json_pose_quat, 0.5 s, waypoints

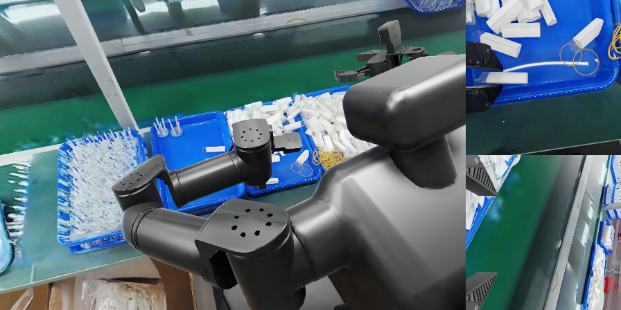R 477 -354 150, 77 20 -61, 26 -97 1, 108. L 283 47 13, -3 -8 -100, -94 35 0, 23. Camera -53 309 885, 45 -22 -86, -44 -90 0
{"right": {"position": [0.477, -0.354, 0.150], "rotation": [0.051, -0.888, -0.118, -0.441], "gripper": 0.108}, "left": {"position": [0.283, 0.047, 0.013], "rotation": [0.035, 0.568, -0.822, 0.027], "gripper": 0.023}}

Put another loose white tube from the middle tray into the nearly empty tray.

{"left": {"position": [0.284, 0.046, 0.012], "rotation": [0.035, 0.568, -0.821, 0.029], "gripper": 0.000}}
